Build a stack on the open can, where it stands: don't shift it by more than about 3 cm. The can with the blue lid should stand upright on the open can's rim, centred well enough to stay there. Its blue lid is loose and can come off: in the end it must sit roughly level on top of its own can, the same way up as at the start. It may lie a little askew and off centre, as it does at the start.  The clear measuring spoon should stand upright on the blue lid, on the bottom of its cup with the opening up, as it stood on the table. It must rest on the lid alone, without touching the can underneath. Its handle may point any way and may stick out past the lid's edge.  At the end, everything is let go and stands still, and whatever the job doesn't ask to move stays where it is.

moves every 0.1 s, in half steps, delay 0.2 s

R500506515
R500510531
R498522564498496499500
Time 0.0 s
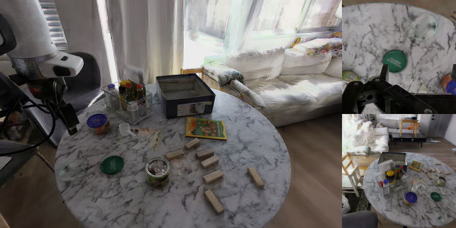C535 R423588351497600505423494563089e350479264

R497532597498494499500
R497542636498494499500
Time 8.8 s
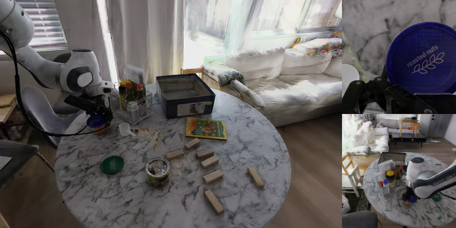C535 R417639421500600500412500547086e385501333

R514370481
R526358466
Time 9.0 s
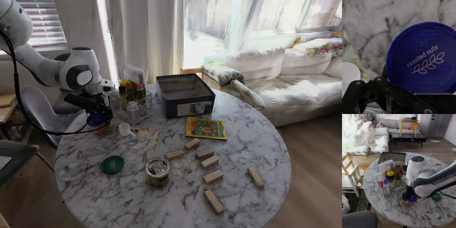C535 R417635421500600500412500547086e385499331

R558382433
R586410404
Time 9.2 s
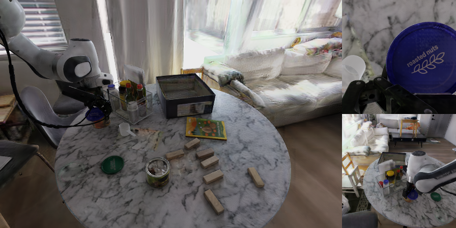C535 R418625421500600500412500547086e383496327

R607450379
R617476365
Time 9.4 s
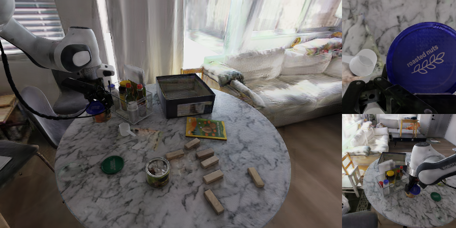C535 R424617416500600500412500547086e383492322

R620490362
R619492365
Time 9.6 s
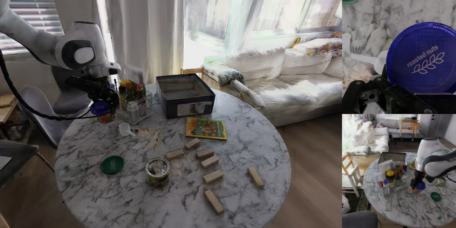C535 R434615407500600500412500547086e384489317

R618492371
R618490376
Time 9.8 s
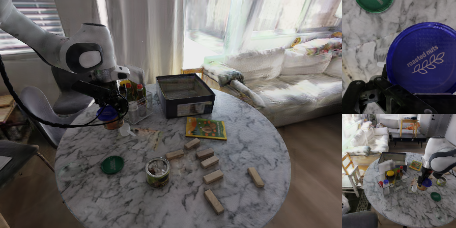C535 R444615396499600498412500547086e386488314

R619488380
R620488384
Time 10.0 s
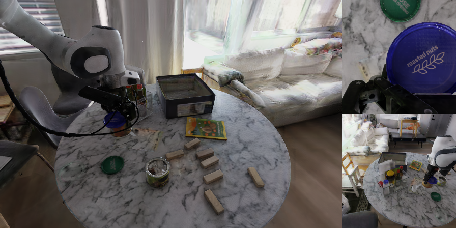C535 R454615386498600498412500547086e388488311

R608490398
R595490413
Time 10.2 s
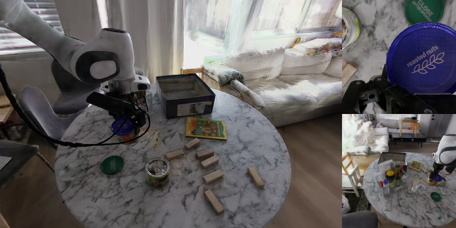C535 R464615376498600498412499547086e390487308

R573490440
R557492462
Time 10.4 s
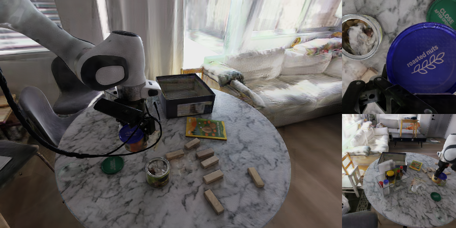C535 R471615367498600498412499547086e391487306

R537492488
R524494503
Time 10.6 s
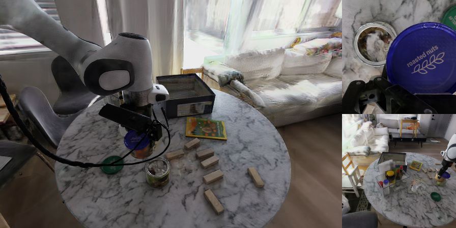C535 R475615362498600499412499547086e392487305

R516494509
R516496511
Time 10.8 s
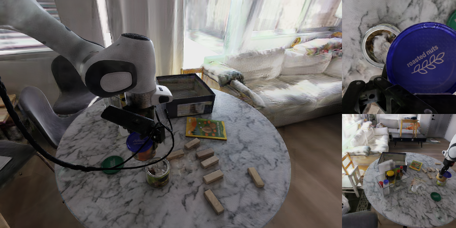C535 R476615361499600499412499547086e393487305

R514496510
R510500507
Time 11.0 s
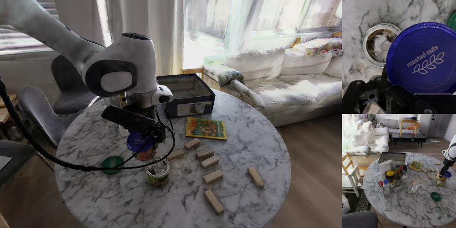C535 R477614362499600499412499547086e393487305

R507502504
hold
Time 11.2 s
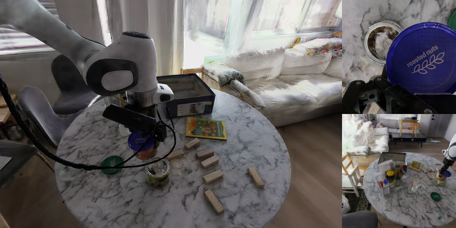C535 R478614362500600500412500547086e393488305

hold
hold
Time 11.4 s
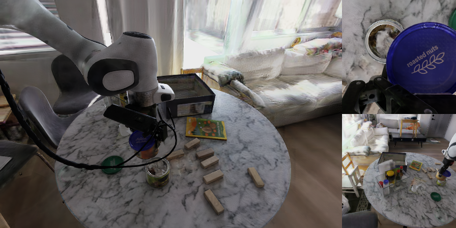C535 R478614362500600500412500547086e393488305

hold
hold
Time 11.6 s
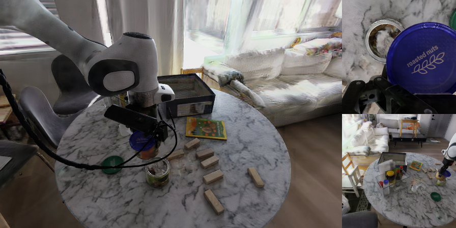C535 R478614363500600500412500547086e393488306

R510500486
R522502475
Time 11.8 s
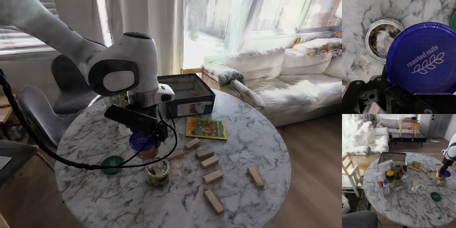C535 R478614363500600500412500547086e393488306

R539508459
R547514453
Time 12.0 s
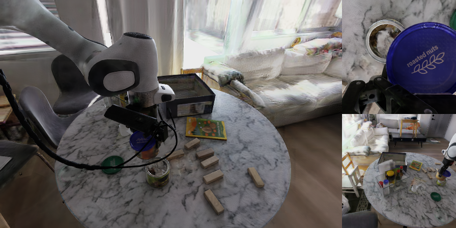C535 R479614361500600500412500547086e393488306

R547518453
R537516465
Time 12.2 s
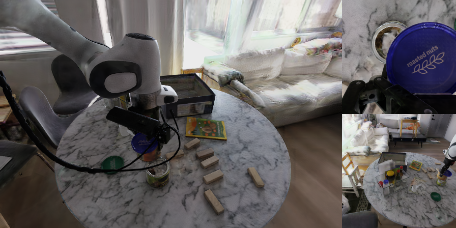C535 R482615358500600500412500547086e394488305

R524522480
R515526490
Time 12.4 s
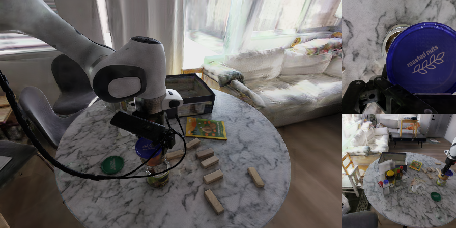C535 R486616354500600499412501547086e396489305

R510528494
R508526494
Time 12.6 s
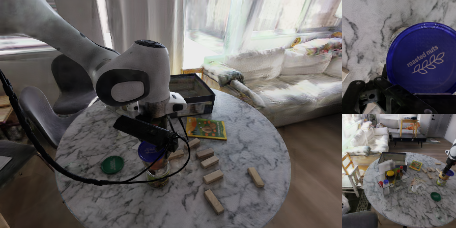C535 R487617354500600499412501547086e397490306

R508522494
R505518495
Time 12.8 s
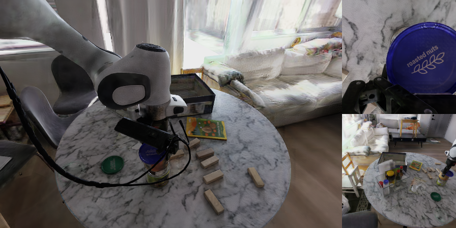C535 R487620353500600499412501547086e398491306

R505514497
R503514497
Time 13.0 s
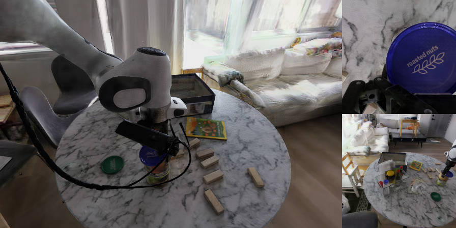C535 R487621353500600499412501547086e399491307

R503512497
R503514497
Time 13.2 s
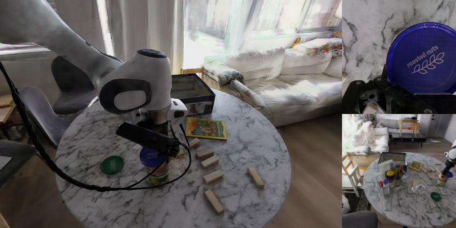C535 R487622353500600499412501547086e399492307

R503510497
R503506497
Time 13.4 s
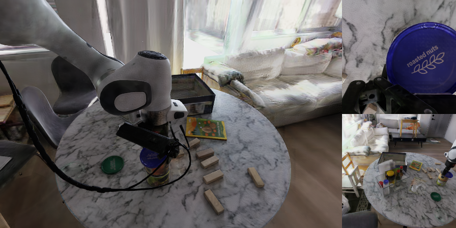C535 R487623353500600499412501547086e400492307

R502504499
R502500499
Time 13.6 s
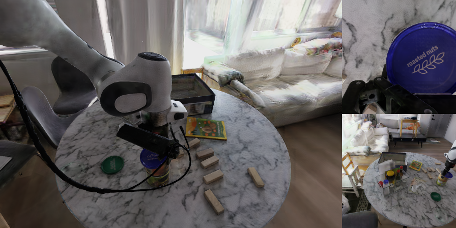C535 R487624353500600499412501547086e400492308

hold
hold
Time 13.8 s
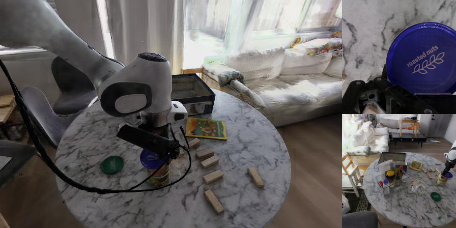C535 R488624353500600499412501547086e400492307

hold
hold
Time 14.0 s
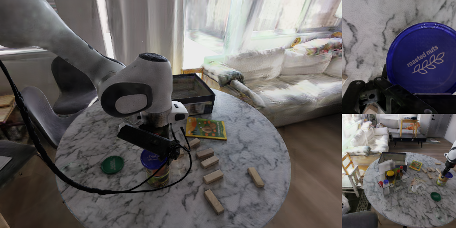C535 R488624353500600500412500547086e400492307

hold
hold
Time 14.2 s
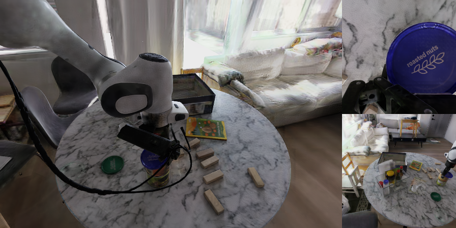C535 R488624353500600500412500547086e400492307

hold
hold
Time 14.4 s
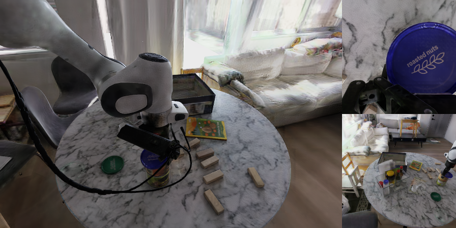C535 R488624353500600500412500547086e400492307

hold
R501500498500500500514
R500500500
hold
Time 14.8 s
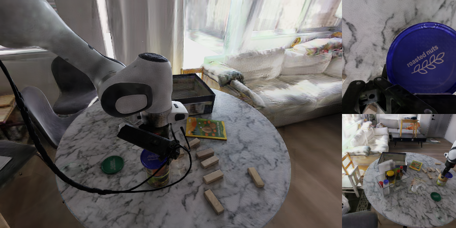C535 R488624353500600500412500547086e400492307

hold
hold
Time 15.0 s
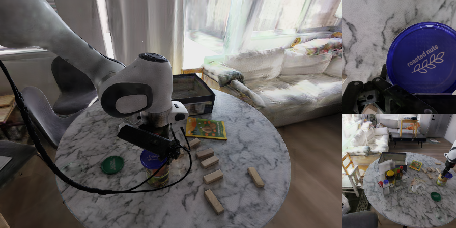C535 R488623353500600500412500547089e400492307

hold
R502492507
R508482515
R510456522
R511434526
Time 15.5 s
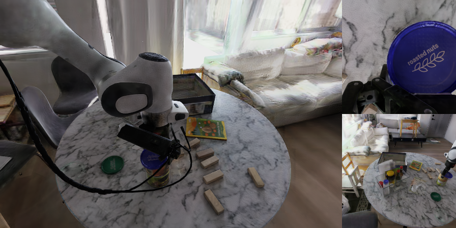C535 R489623354501600500412500547089e400492307

R503404526498498501500
R493382525498494501500
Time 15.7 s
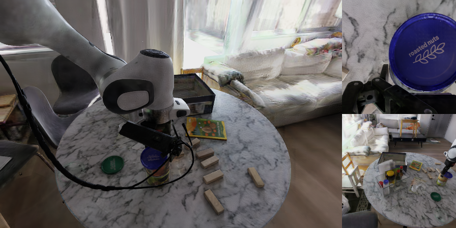C535 R490620356501600501411500546089e400492307

R470398539498488501500
R450422550496482501500
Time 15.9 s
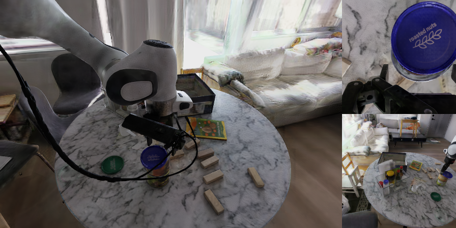C535 R491613358501600502411500546089e399491306

R439452553494478500500
R432482556494476500500
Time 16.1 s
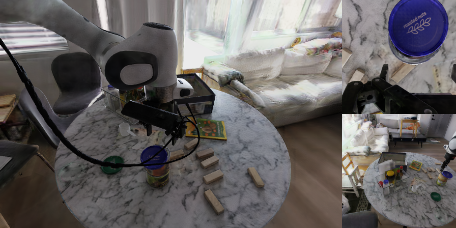C535 R489605363500600503410499543089e396489305

R432498556492474500500
R431506553492474500500
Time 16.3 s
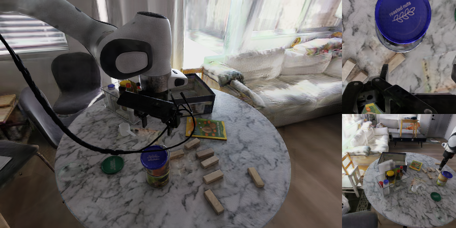C535 R485603369500600503407499537089e394489306

R447506533492480500500
R447510533492480498500
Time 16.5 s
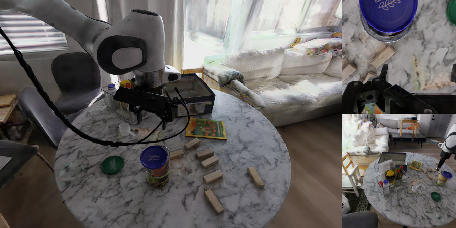C535 R480603375500600503405499532089e393488307

R447512535492478498500
R439514545492476498500
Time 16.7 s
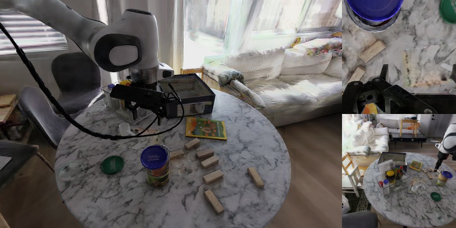C535 R477604379499600503404498527089e392488308

R453514534494480498500
R452514538495480496500
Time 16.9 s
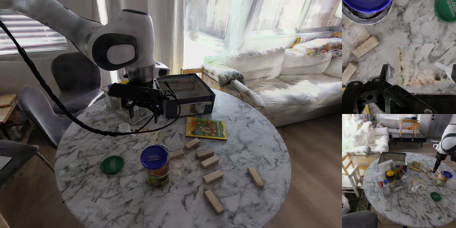C535 R472604383499600503402498522089e392489309

R453514543495478496500
R447516554495476495500
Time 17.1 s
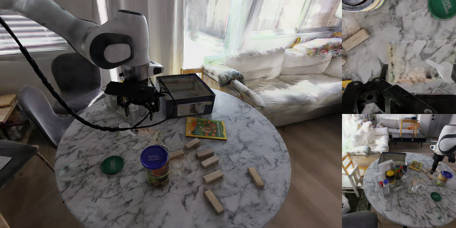C535 R468605387498600502402498517089e391489310

R459512542495480495500
R460514547495480495500
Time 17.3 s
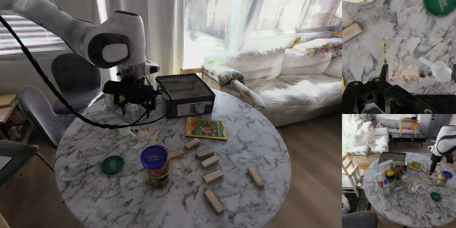C535 R464606391498600502401497512089e391489311

R461514551495478495500
R456514560495476495500
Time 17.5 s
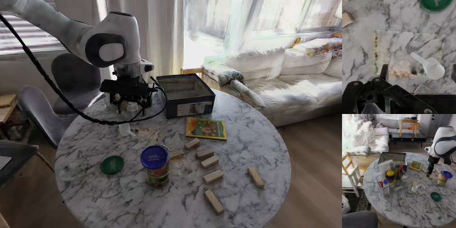C535 R460607395498600502400497508089e390489312

R467512549496482493500
R469522551496480493500
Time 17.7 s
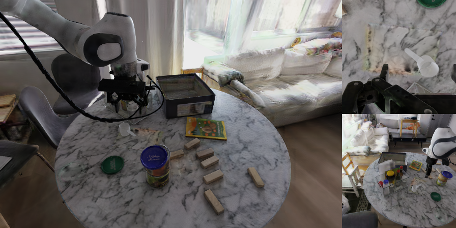C535 R456608399497600502400497502089e390490314

R468532553496478493500
R468536553497478495500
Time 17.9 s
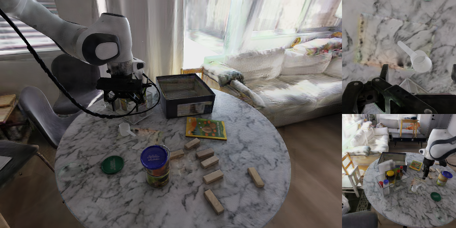C535 R452609403498600502400498498089e390491316

R471556550497476495500
R477572543497476495500
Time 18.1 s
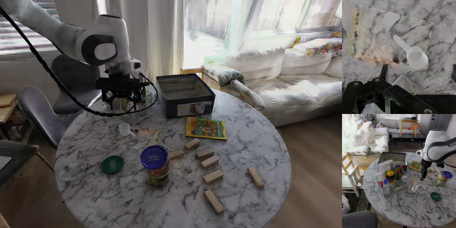C535 R449611407498600501400498492089e390492318

R490560526495480495500
R499564516496482493500
